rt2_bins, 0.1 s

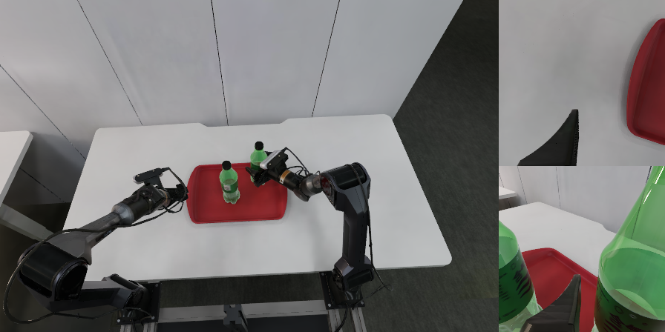R 429 -87 133, 71 64 -28, 67 -74 2, 87. L 286 231 159, 44 10 -89, 30 -95 4, 98. Camera -145 -34 987, 55 -2 -84, -7 -100 -2

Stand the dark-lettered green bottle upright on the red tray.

0 119 121 132 128 128 128 2 128 128 128 128 128 128 2
